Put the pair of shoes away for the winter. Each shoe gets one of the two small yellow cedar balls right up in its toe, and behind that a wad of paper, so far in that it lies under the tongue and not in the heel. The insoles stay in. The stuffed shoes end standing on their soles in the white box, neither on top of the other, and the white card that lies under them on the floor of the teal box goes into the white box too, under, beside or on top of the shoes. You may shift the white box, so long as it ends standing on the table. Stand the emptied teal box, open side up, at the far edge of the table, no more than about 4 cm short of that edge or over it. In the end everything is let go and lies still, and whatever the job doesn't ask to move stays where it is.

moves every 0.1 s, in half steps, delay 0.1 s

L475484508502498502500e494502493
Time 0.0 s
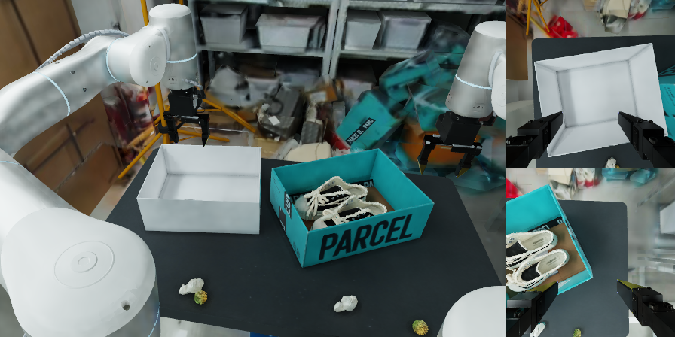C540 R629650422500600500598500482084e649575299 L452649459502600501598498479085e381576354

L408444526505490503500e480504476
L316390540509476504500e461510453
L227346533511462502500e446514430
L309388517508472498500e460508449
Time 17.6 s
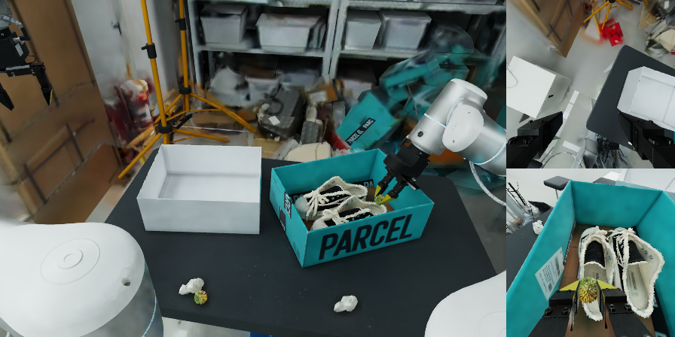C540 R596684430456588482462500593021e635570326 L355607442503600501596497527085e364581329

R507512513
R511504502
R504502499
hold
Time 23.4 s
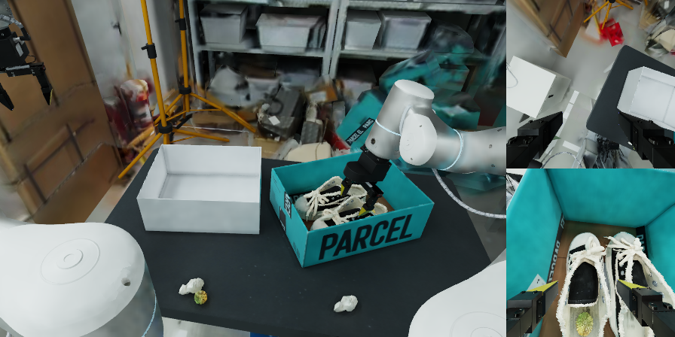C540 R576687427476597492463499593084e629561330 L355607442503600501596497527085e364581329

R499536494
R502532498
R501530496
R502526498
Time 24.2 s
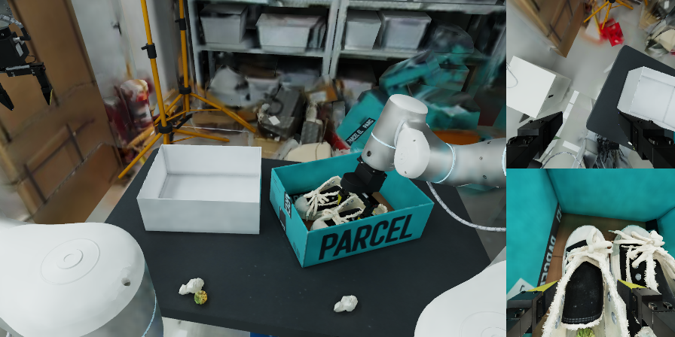C540 R575696426476597491463499593084e628565333 L355607442503600501596497527085e364581329

R502512500498500500460
R502506500498500500460
R500502502500500500460
R500502502500500500460
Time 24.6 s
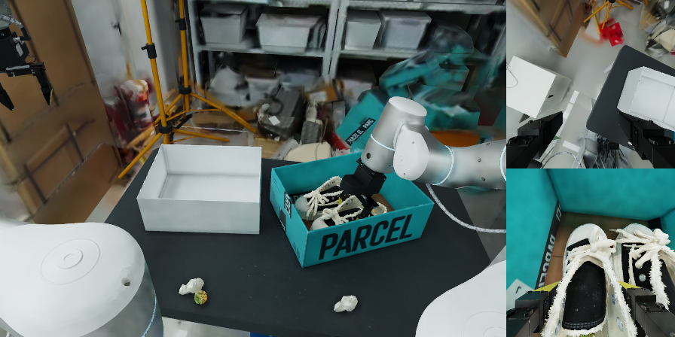C540 R575697426476597490463500593073e628566333 L355607442503600501596497527085e364581329

R500504502500500500460
R500492500
R500478500
R500468500
R499466504
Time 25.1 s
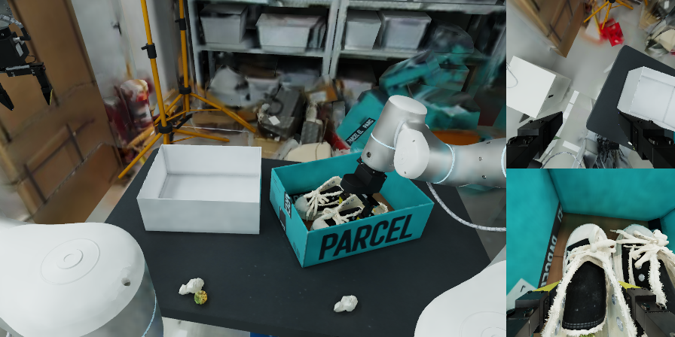C540 R576694426476597490463500593073e628565333 L355607442503600501596497527085e364581329

R497478505
R497490503
R498496498
hold
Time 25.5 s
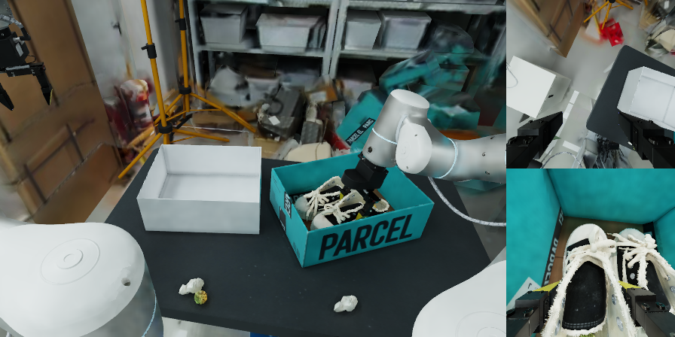C540 R576692426476597490463500593073e628563332 L355607442503600501596497527085e364581329

hold
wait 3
R498494500500500498490e498494500
R491476498501498494490e493482497
R483448498503496487490e490464492
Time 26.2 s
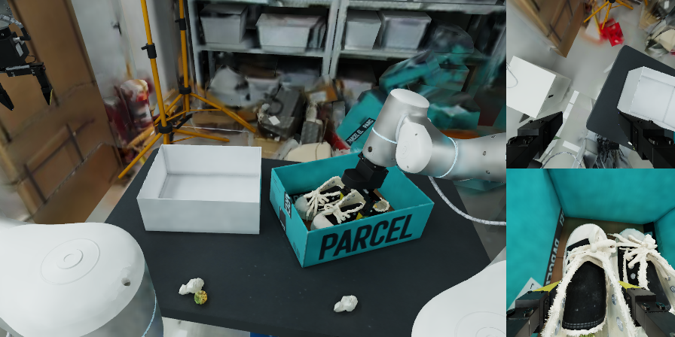C540 R576691426477597490463501593073e628562331 L355607442503600501596497527085e364581329

R473420498506494480490e482446485
R461396500509492476490e474430483
R453380502514490468490e465420481
R449370503519488463490e454412479
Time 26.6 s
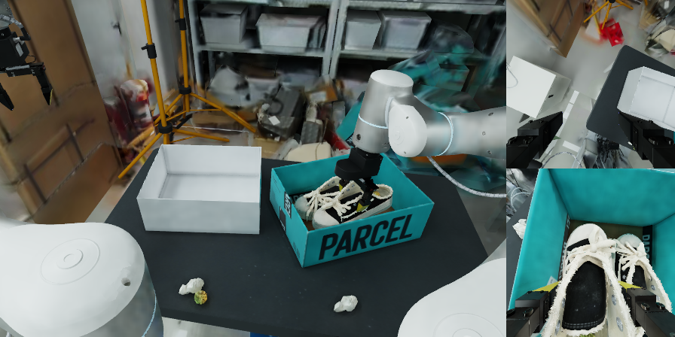C540 R573674424498600493462506592073e622549328 L355607442503600501596497527085e364581329

R444366504524484458490e444408478
R442366505529484455490e436408477
R437370504531484454490e430412479
R435378504531482456490e426420479
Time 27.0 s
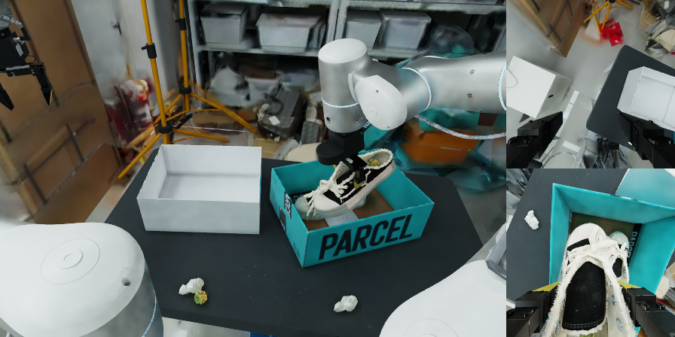C540 R567653424527596508458504591073e613534325 L355607442503600501596497527085e364581329

R438390507532482458490e429432483
R442408507529484465490e435446486
R450432505523486474460e450460488
R467458501515492484460e470476492
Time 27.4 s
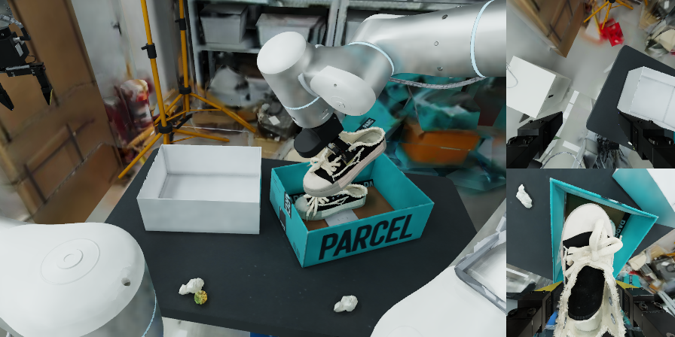C540 R557632425551580532449498586066e600521322 L355607442503600501596497527085e364581329

R485480499507496494460e487490495
R496494501502498500460
R502498502500500500460
hold
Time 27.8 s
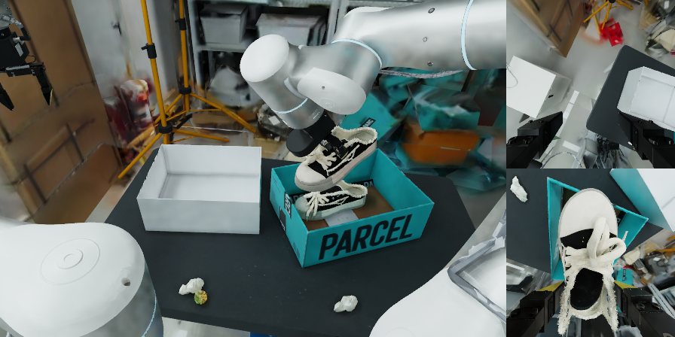C540 R555630425552578535448497585065e597519321 L355607442503600501596497527085e364581329

hold
R495504507499502504490e506508509
R476520522498508517490e521532530
R447540540497516531490e536568562
R414560558491522545490e544604591
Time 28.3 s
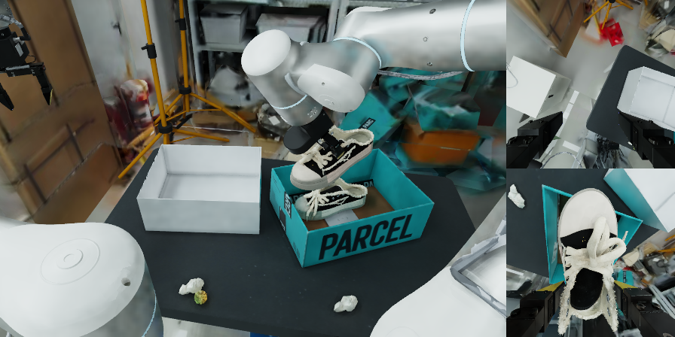C540 R551632427548581533451493587065e599524325 L355607442503600501596497527085e364581329

R379572565488526556490e537634611
R345572569485528563490e518654619
R317566561479528562490e489662619
R294552549476526560490e457660614
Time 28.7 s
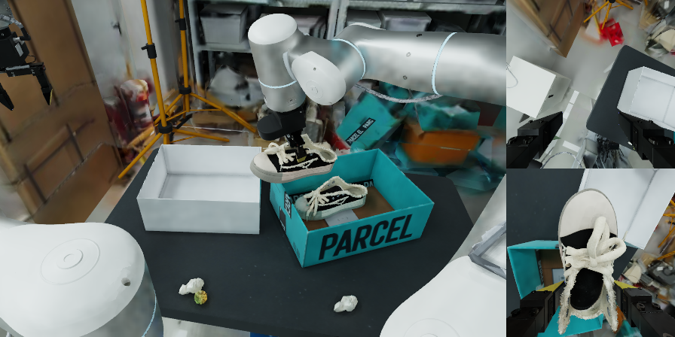C540 R527643439518596520473486595065e605548344 L355607442503600501596497527085e364581329

R279532538476522557490e432648601
R286510522474518549490e414624584
R306494510476514540490e408596565
R343484502482508531490e420566546
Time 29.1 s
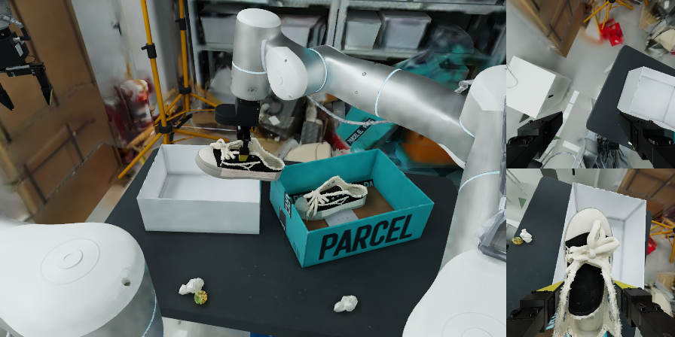C540 R483647445481598502493497600065e594574362 L355607442503600501596497527085e364581329

R402486499489504517490e446538526
R459494499495502507490e476516511
R488498503
hold
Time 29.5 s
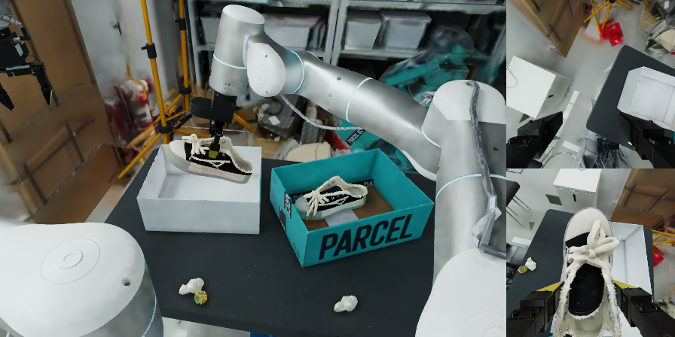C540 R471645445474596498495501600065e585581366 L355607442503600501596497527085e364581329

hold
R496498499
R496498499
R496500499
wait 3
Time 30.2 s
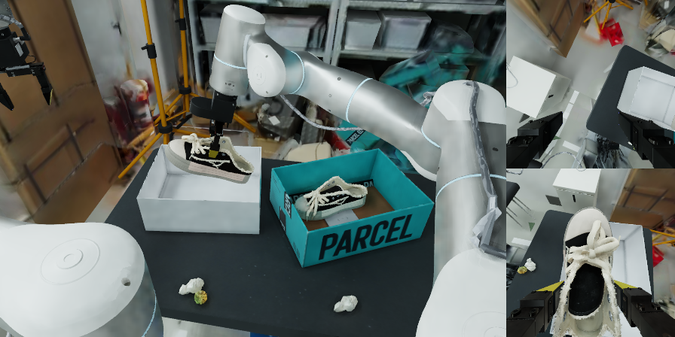C540 R471645445473596497495501600065e585581366 L355607442503600501596497527085e364581329

hold
hold
hold
hold
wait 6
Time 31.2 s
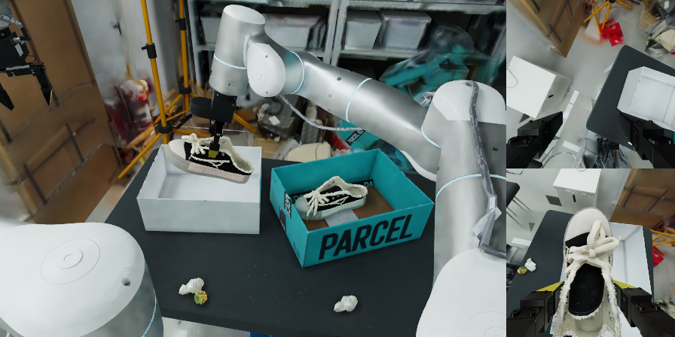C540 R471645445473596497495501600065e585581366 L355607442503600501596497527085e364581329

hold
hold
hold
R494514499e494504501
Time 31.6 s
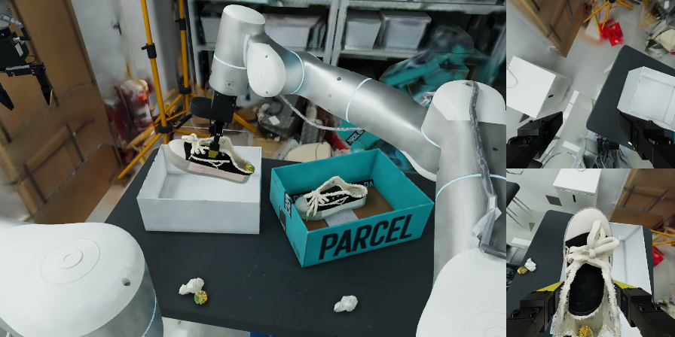C540 R471645445473596497495501600065e585581367 L355607442503600501596497527085e364581329

R480552500498502500490e481512506
R463604498496506499490e464522512
R456650493495508497490e450530515
R457674489497506495490e442534517
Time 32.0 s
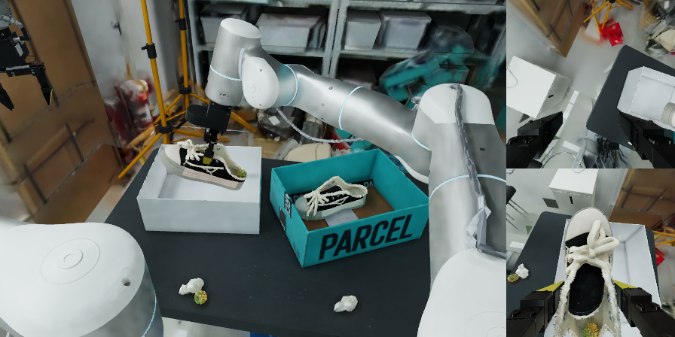C540 R464656446471596498499501600065e581584368 L355607442503600501596497527085e364581329

R469676488498506492490e439532513
R482660492500508492490e443528510
R492626493502506491490e453522508
R502582498503504493490e470514504
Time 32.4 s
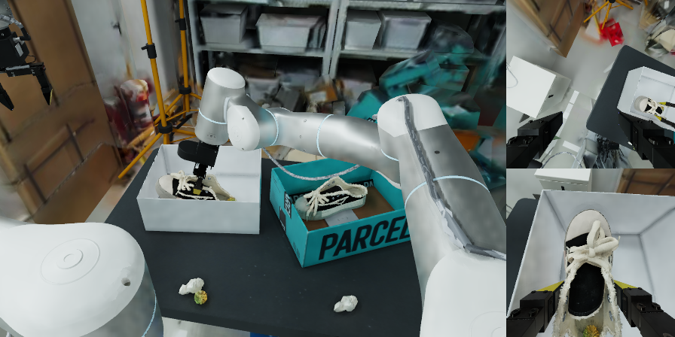C540 R456684445472596500504501600065e571589370 L355607442503600501596497527085e364581329

R508542498e488506501
R509514502
R511508502
R510508500
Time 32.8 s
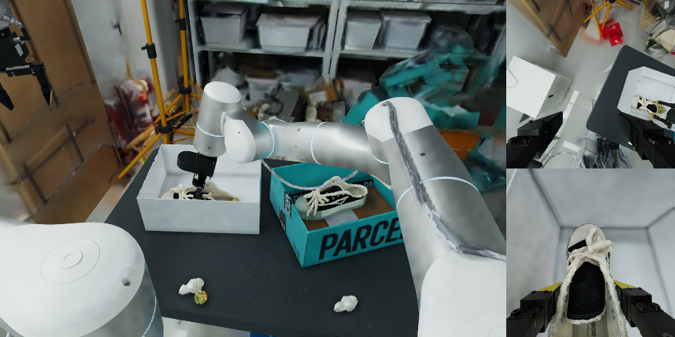C540 R456691445473596501505500600065e567591371 L355607442503600501596497527085e364581329

R508508500
R508508500
R508508500
R508506500
R506506499
R506506499
R506506499
R504504499
R504504499
R504504499
R504502499
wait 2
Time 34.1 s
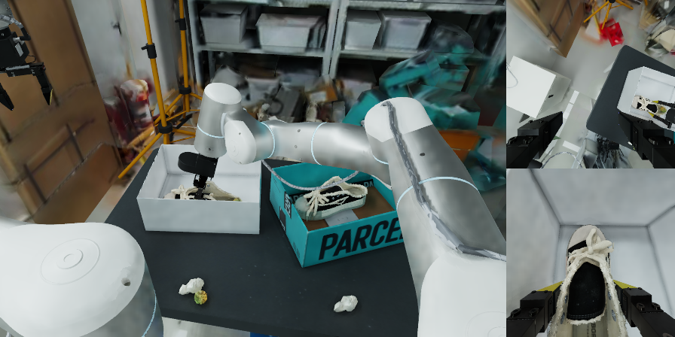C540 R457692445474596501505500600065e567591371 L355607442503600501596497527085e364581329

hold
hold
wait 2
R498510500
R498522500
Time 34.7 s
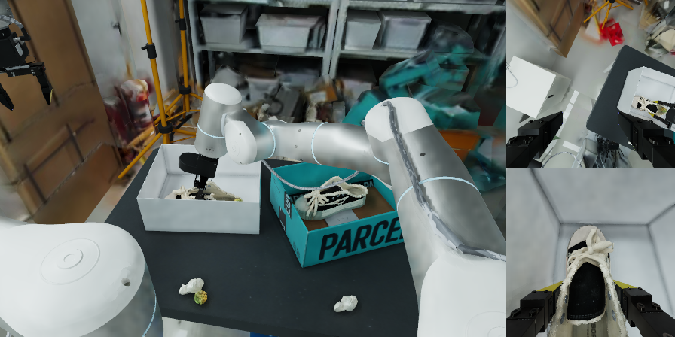C540 R457692445474597501505500600065e567591371 L355607442503600501596497527085e364581329

R498530500
R502528498
R501528496
R503524493499498496519
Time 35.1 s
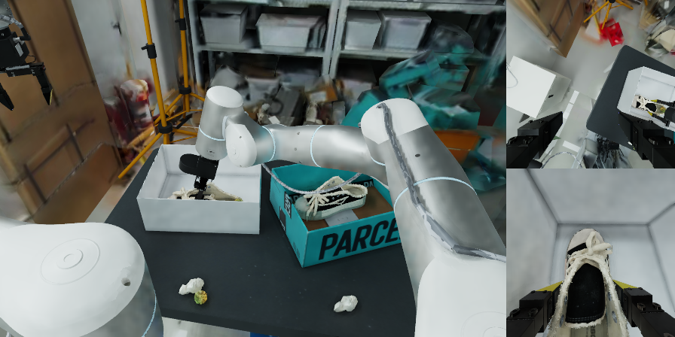C540 R456694446472596502506500600066e566591371 L355607442503600501596497527085e364581329

R503522493499498496519
R502520491499498496516
R495504497
R492498500
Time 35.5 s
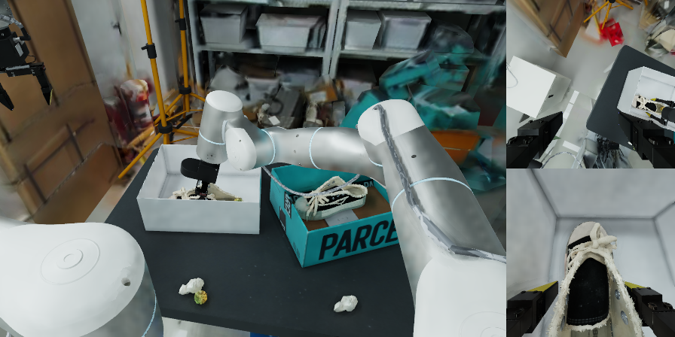C540 R458698445475597501506500600084e566592371 L355607442503600501596497527085e364581329

R492498500
R494498499
R496486499
R496472501
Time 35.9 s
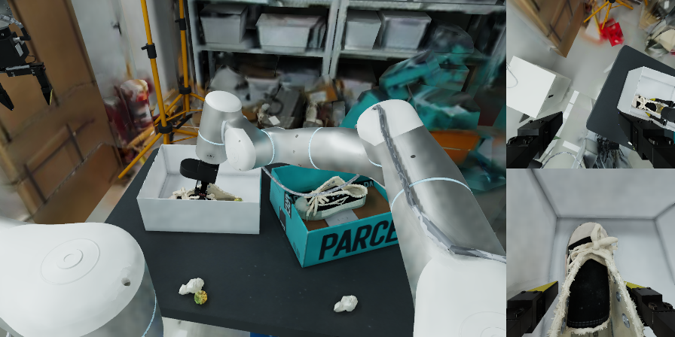C540 R457698445475597501505500600084e566592371 L355607442503600501596497527085e364581329

R496464501
R498462502
R500464502
R500464502
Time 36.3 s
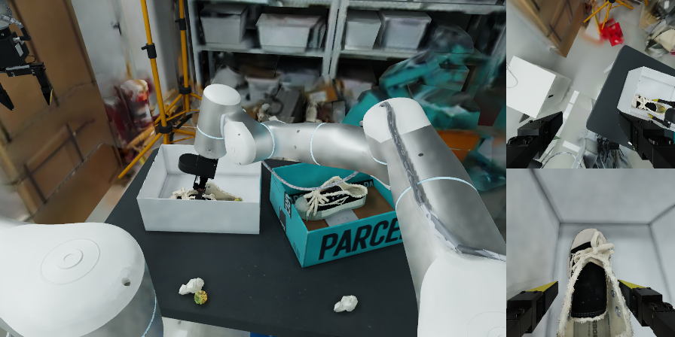C540 R457691445475597501505500600084e567591371 L355607442503600501596497527085e364581329

R498464502
R498464500
R498464500
R498464500
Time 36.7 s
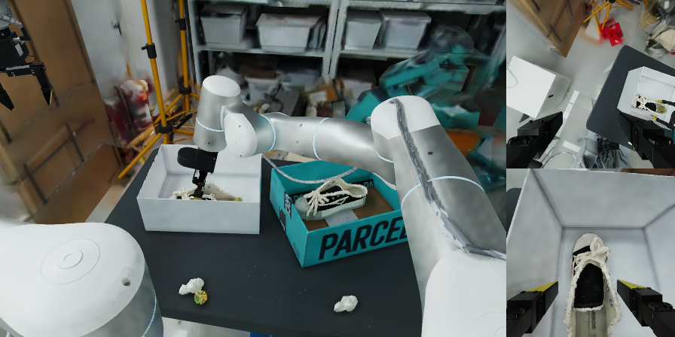C540 R457686445475597501505500600084e569590371 L355607442503600501596497527085e364581329

R498476502
R500488502
hold
hold
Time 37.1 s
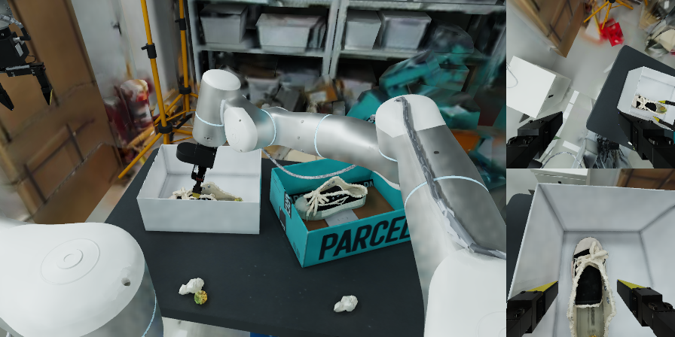C540 R457683445474597501505500600084e571589370 L355607442503600501596497527085e364581329

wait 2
R508496500e508498498
R527486502500498500500e527492494
R558474502502496502500e555486488
R590462501502496502500e587478479
R620454494503496503500e614476467
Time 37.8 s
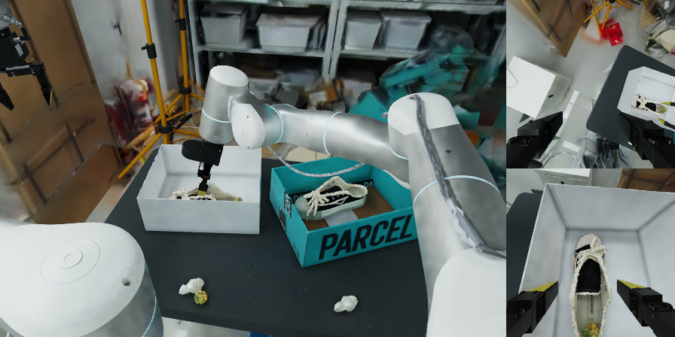C540 R463679445474596501503500600084e578587368 L355607442503600501596497527085e364581329

R639450482501494504500e633478452
R658452465501494504500e649482434
R667458447499494506500e658488416
R667466422500492508500e661498395
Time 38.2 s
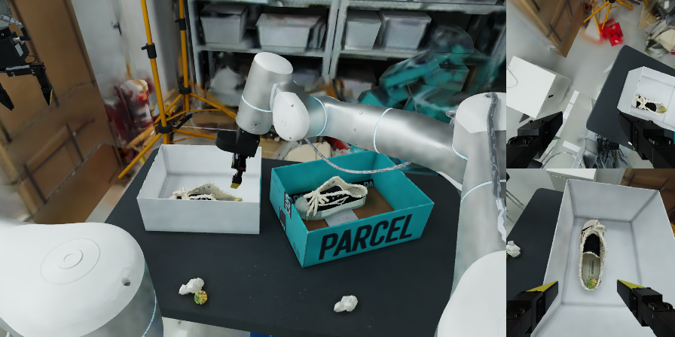C540 R494668440470595501497498600084e606584356 L355607442503600501596497527085e364581329

R662474401498492509500e659508377
R652482381498492511500e650520361
R634490366499492513500e636532347
R617498353497492513500e620540336
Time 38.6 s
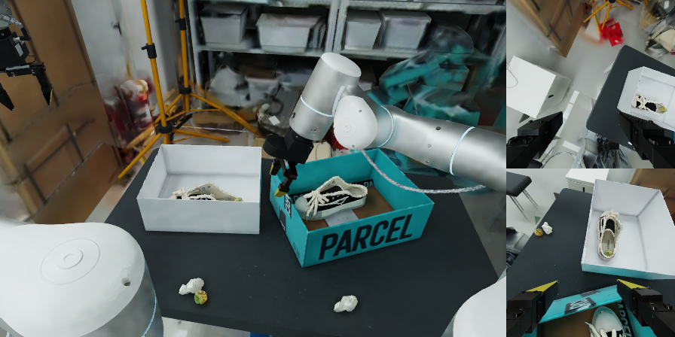C540 R523663420463593499490497599084e633587331 L355607442503600501596497527085e364581329

R593502344497492513500e598548333
R568502346497492515500e578550335
R547502350497492515500e557550342
R531502362497492515500e542548354
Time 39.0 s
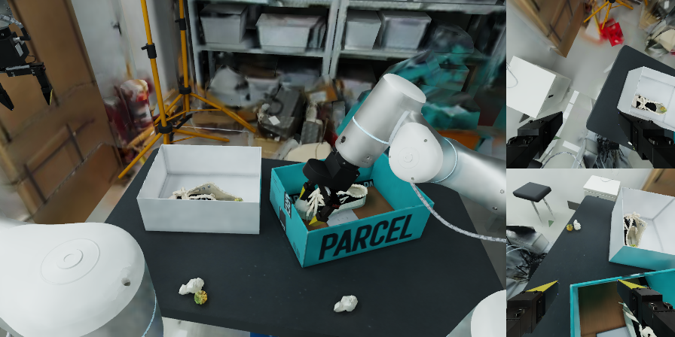C540 R537663395456590495485498599084e649595305 L355607442503600501596497527085e364581329

R517500380499494515500e527544369
R507500400501496512500e515536392
R502500424500496508500e507528419
R498500451e502516452
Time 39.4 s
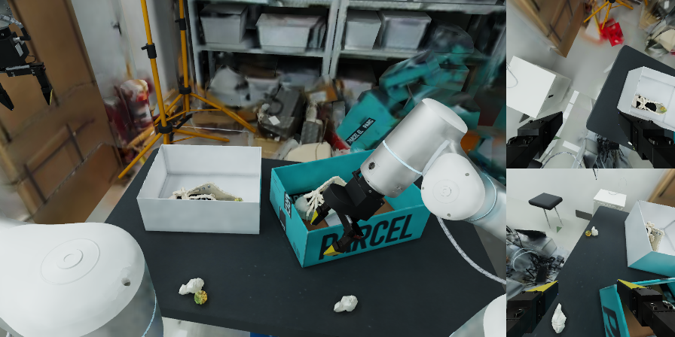C540 R540663373448585493480496598084e654603282 L355607442503600501596497527085e364581329

R498500480e500506482
R498500492
hold
hold
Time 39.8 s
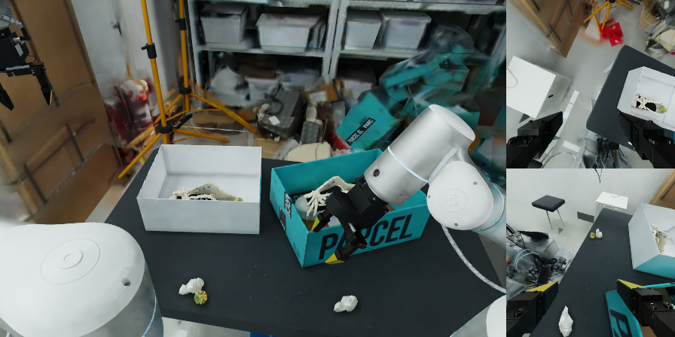C540 R540663370448585493480496598084e655603278 L355607442503600501596497527085e364581329

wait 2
R503516497500496498500e501484504
R515554493501488494500e501440516
R536604486501482485500e498388535
R573644468499478478500e486354548
R606658450496478472500e475348553
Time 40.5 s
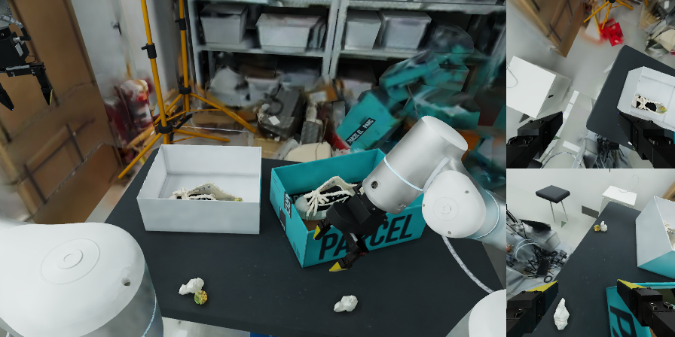C540 R546677370455589491467492594084e653587282 L355607442503600501596497527085e364581329

R623640444494484471500e468370550
R596594454493490479500e473414537
R548544475495496489500e486462519
R512514491
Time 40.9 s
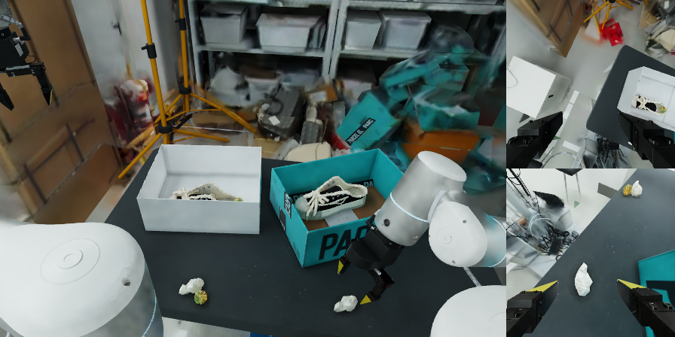C540 R563696362468594487459499591084e650568289 L355607442503600501596497527085e364581329

hold
hold
hold
R498512498500500500494
R497524495500500500494
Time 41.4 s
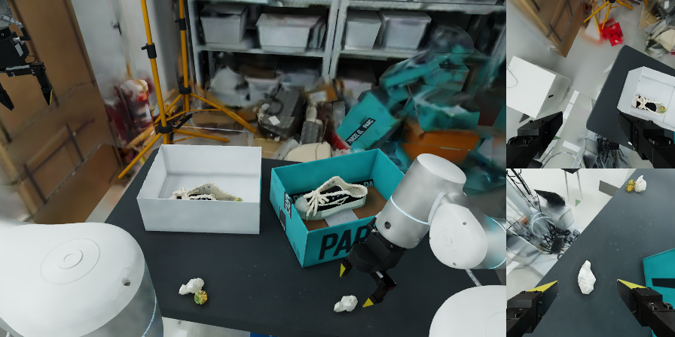C540 R564697362469594486459500591082e649568290 L355607442503600501596497527085e364581329

R496532493498500500488
R498530492498500500488
R497526495500500500488
R499516496500500500489
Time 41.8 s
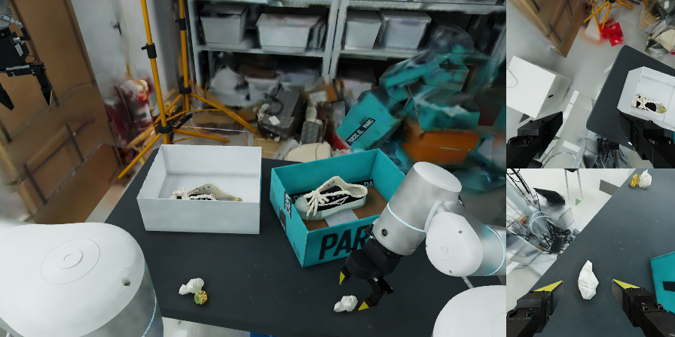C540 R563702361469594486459500591066e650571292 L355607442503600501596497527085e364581329

R497516497500500500492
R496518501
R495520497
R496518499
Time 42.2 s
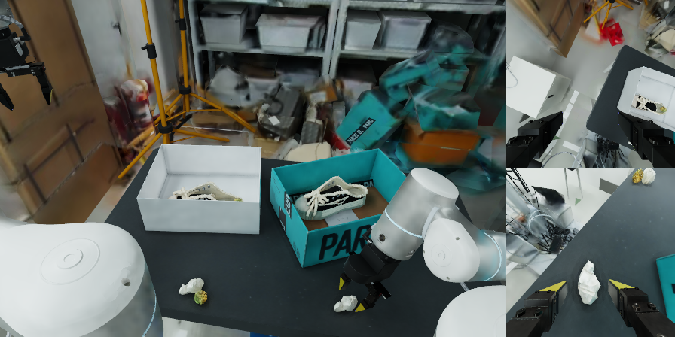C540 R562705360469594486459500591059e650573293 L355607442503600501596497527085e364581329

R498516498
R498510500
R500504500500500500494
R500500502500500500494
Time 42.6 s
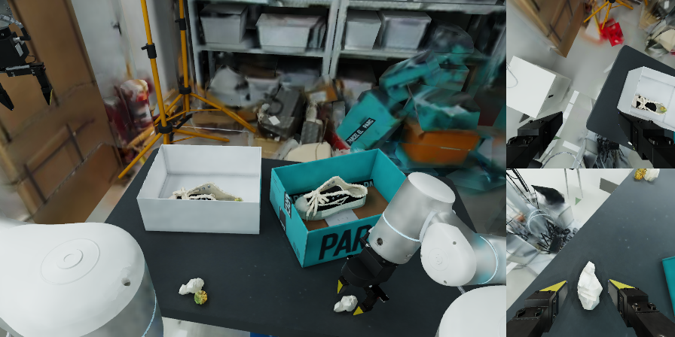C540 R562707360469594486459500591057e650574294 L355607442503600501596497527085e364581329

R500500502500500500488
R500500502500500500488
R500500502500500500488
R500500502500500500488
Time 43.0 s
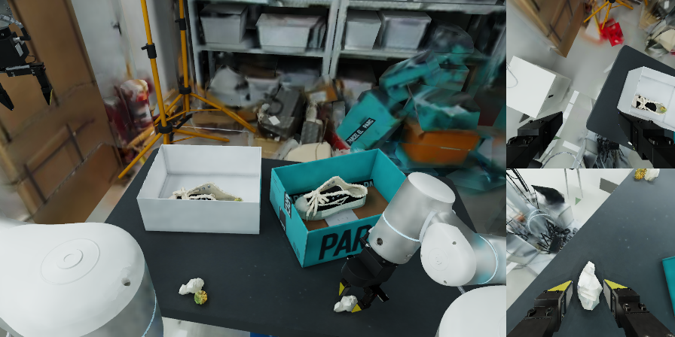C540 R562707360469594486459500591040e650574294 L355607442503600501596497527085e364581329

R500500502500500500488
R500500500500500500488
R500500500500500500488
R498500500500500500488
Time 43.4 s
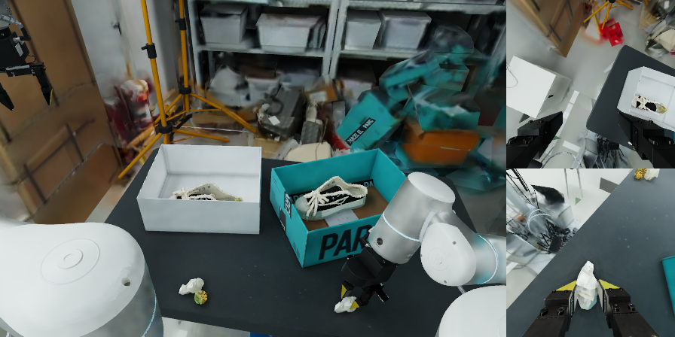C540 R562707360469594486459500591026e650574294 L355607442503600501596497527085e364581329

R498500500500500500488
R500500500500500500494
R500500500500500500494
R500488500500500500494
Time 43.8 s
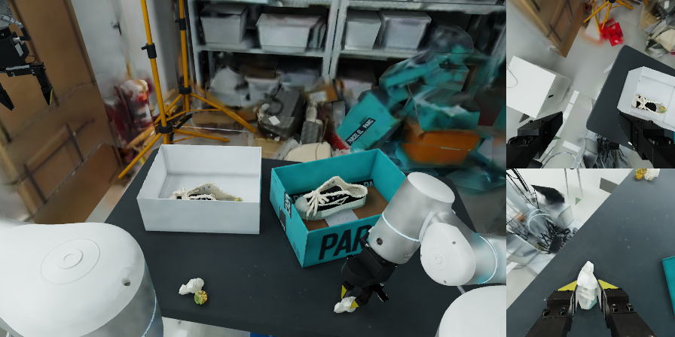C540 R562707360469594486459500591025e650574294 L355607442503600501596497527085e364581329

R500476500500500500504
R500466502
R498466502
R498478502
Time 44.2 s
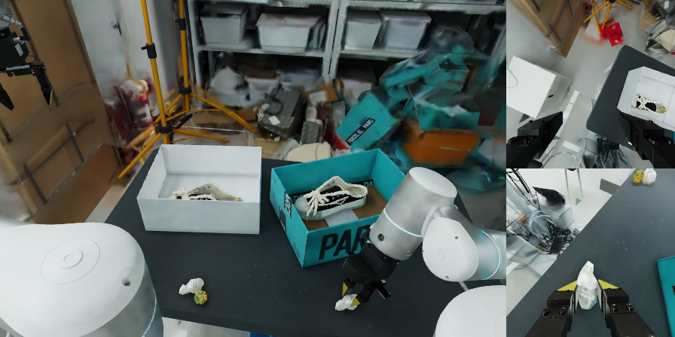C540 R562703360469594486459501591025e650572293 L355607442503600501596497527085e364581329

R498490500
hold
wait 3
R481488508501500504500e504512499
R433460529503498512500e509546504
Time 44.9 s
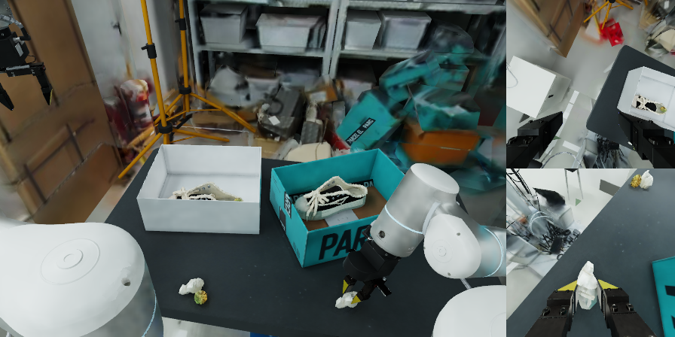C540 R561701360469594486459500591025e650574292 L355607442503600501596497527085e364581329

R374414558506494519500e515590513
R338362583512492526500e513624524
R335318596517492529500e507640531
R364298589521496528500e495640532
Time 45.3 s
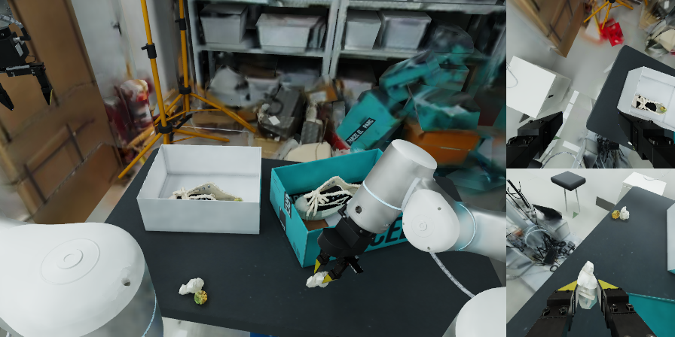C540 R535680370456589486457493590024e652591295 L355607442503600501596497527085e364581329

R402300577522500526500e488628529
R441330558521502520500e483602524
R472386539515502511500e486564519
R490446521507500505500e492528512
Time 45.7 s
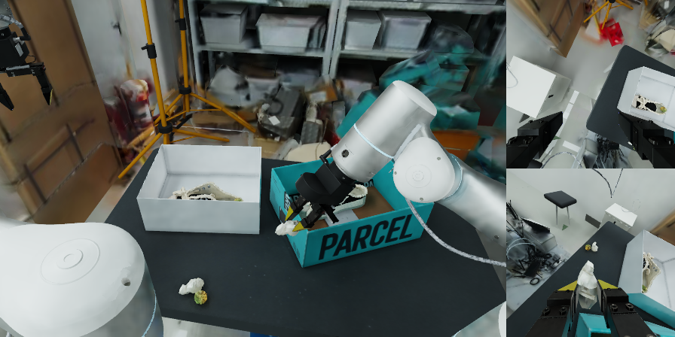C540 R521649380445583495459478589024e650611299 L355607442503600501596497527085e364581329

R496484509
R499498504
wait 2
R496500509500502500500e498496509
R491502533498506498500e495478532
